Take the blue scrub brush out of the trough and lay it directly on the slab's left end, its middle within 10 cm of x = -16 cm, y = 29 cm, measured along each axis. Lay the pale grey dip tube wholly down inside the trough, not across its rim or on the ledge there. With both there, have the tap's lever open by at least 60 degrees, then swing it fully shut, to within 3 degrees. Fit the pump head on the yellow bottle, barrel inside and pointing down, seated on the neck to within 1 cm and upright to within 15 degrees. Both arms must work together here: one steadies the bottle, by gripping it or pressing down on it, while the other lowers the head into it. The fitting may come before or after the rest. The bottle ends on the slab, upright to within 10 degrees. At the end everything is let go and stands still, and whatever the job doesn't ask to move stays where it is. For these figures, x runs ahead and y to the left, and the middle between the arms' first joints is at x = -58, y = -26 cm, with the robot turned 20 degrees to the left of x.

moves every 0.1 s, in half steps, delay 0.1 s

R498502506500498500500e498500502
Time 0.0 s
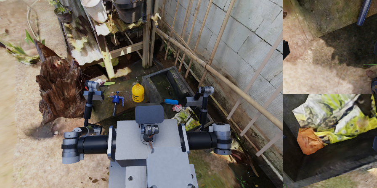C558 R611805398500600499600500506082e625791337 L403802408500600500600500502082e399785341

R493510520500492500500e496498508 L500498504
R482518537500480502500e491496516 L500496504
R471526553500468502500e487492523
R461534564500460502500e482490531
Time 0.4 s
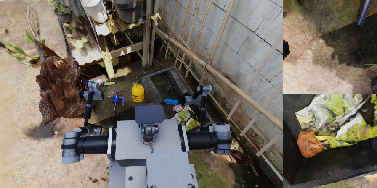C558 R608807404498600499598502518082e623790339 L403802408500600500600500502082e399785341

R450540574500454502500e478488537
R444546579502450502500e474484541
R440550581502446502500e474482543
R438554577502442502500e472478545
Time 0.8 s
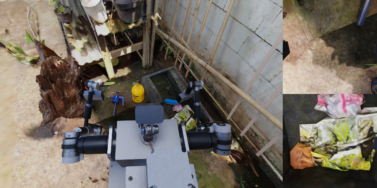C558 R596816420495600499585504553082e618787347 L403802408500600500600500502082e399785341

R438556575502442500500e472476545
R442558571502444498500e472474547
R449554563502446496500e474474545
R457552556502450494500e474474541
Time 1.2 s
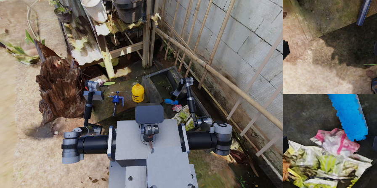C558 R583828435495600499553504585082e612783356 L404802408500600500600500502082e399785341

R465548550502456494500e476476535
R476540541502462494500e480478529
R484532533502470494500e487482523
R491524524502478494500e491486518
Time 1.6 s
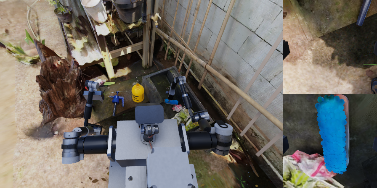C558 R575837445498600499523501597082e608778363 L404802408500600500600500502082e399785341

R497514514502488496500e495492510
R504506504e498498502
R508504500
R506502500
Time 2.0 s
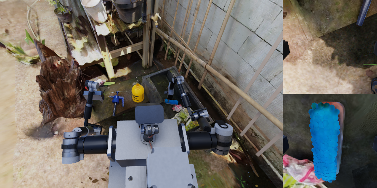C558 R573840447499600500514500599082e606776365 L404802408500600500600500502082e399785341

R506502502
R506502502
R506502500
R504500500
hold
R502526500e498502498
R502580498e493508490
R505620488e487514481
R503602482e487512483
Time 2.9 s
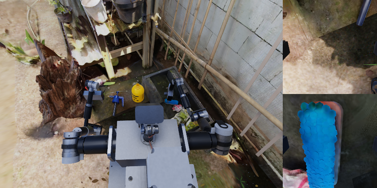C558 R574850448499600502515499599082e606777364 L404802408500600500600500502082e399785341

R501546488e494504494
R500508496
hold
hold
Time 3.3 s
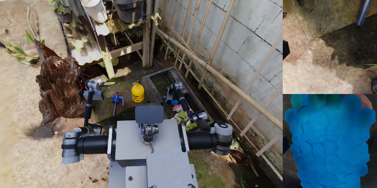C558 R574860446499600500515500599082e605779362 L404802408500600500600500502082e399785341

hold
hold
R500500500500500500460
R500500500500500500460
R500500500500500500460
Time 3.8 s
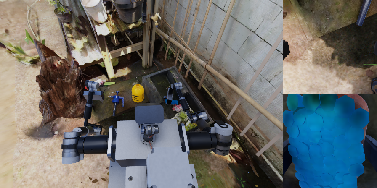C558 R574860446499600500515500599054e605779362 L404802408500600500600500502082e399785341

R500500500500500500460
R500500500500500500460
R500500500500500500460
R500500500500500500460
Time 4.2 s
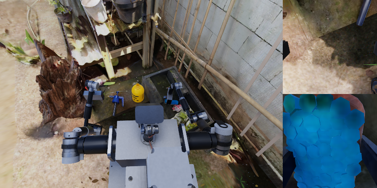C558 R574860446499600500515500599049e605779362 L404802408500600500600500502082e399785341

R500476500
R500450500
R500428502500504500490
R502416502500510500490
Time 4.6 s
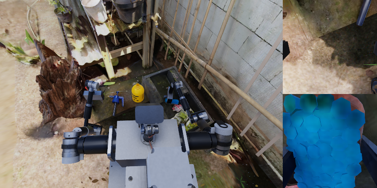C558 R574853445500600500515500599048e605779362 L404802408500600500600500502082e399785341

R504410506502518500490
R504408506502526500490
R506410506500530500490
R508410506500534500490
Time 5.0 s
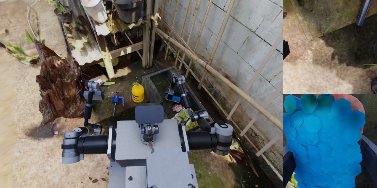C558 R575835445500600499530501595048e606777364 L404802408500600500600500502082e399785341

R506410508502534500490
R504412508502534502490
R504416506502534502490
R506418506502532500490
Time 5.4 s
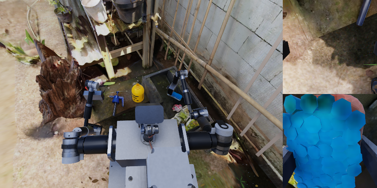C558 R577816446499600499554501584048e605773369 L404802408500600500600500502082e399785341

R504432506500526500490
R502444506500520500490
R500470502500510500490
R500490502
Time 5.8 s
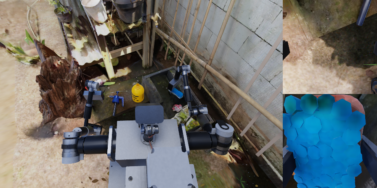C558 R578803447500600500567501574048e603769373 L404802408500600500600500502082e399785341

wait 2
R498500500e500502498
R496502498500504500490e498502498
R492502496500508500490e498504496
R488502493500512500490e496504496
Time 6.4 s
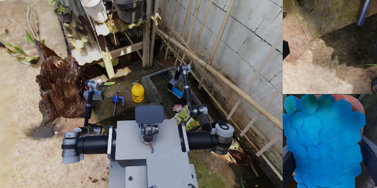C558 R577802447499600500570500572048e603768373 L404802408500600500600500502082e399785341

R484502491500514500490e494506494
R481502489500516500490e494506494
R479502487500520500490e492508492
R477502485500524500490e492508492
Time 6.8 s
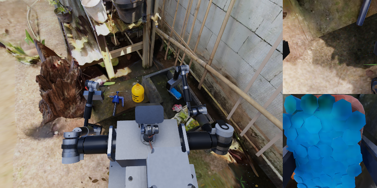C558 R574802446500600500578500563048e602769372 L404802408500600500600500502082e399785341

R473504483500526502490e491510489
R471504480500526502490e491510489
R467504478500528500490e489510489
R465504476500532500490e489508489
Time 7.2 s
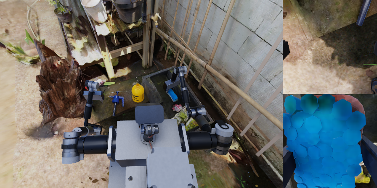C558 R569803442499600500589501545048e600771370 L404802408500600500600500502082e399785341

R465504474500534502490e487510489
R465504474500534500490e487510487
R461504472498536500490e487508489
R459502470498536502490e485508489
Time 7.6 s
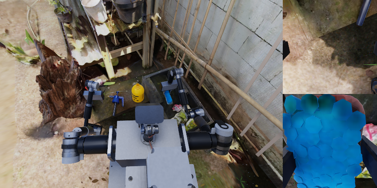C558 R561804437499600500598501520048e597773368 L404802408500600500600500502082e399785341

R461502470500536502490e485510487
R460504468500538502490e485510485
R460504466498538502490e485508487
R460502466498538500490e485508487
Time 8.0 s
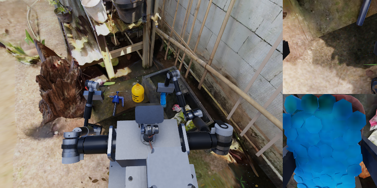C558 R553804430497600500600503491048e594775365 L404802408500600500600500502082e399785341

R462500466498538500490e485508487
R462500464498538502490e485508485
R462500464498538502490e485508485
R462502464498538502490e485508485
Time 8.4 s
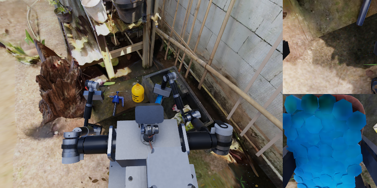C558 R545804423496600499592503462048e591777362 L404802408500600500600500502082e399785341

R464500464498536502490e487508485
R466500464496536502490e487506487
R466500464496534500490e487506487
R468498466498532500490e487506487
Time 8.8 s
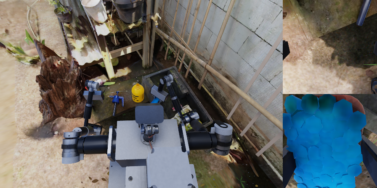C558 R538804415495600498578503437048e588778359 L404802408500600500600500502082e399785341

R470498468498530502490e489506485
R472498468498530502490e489506487
R475498471498528500490e491506488
R477498473498524500490e491504489
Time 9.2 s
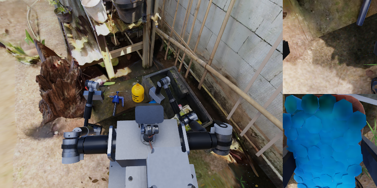C558 R532804409494600498561502421048e586779357 L404802408500600500600500502082e399785341

R479498475498522502490e491504489
R481498477498520502490e493504490
R483500479498518500490e494504492
R487500483498514500490e494502494
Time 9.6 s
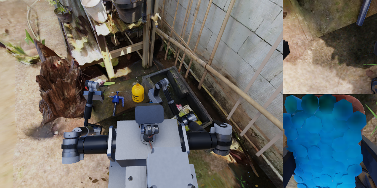C558 R528804404492600498547501412048e584780355 L404802408500600500600500502082e399785341

R491498486498512500490e496502496
R493498490498508500490e496502496
R494500494e498502498
Re500502498
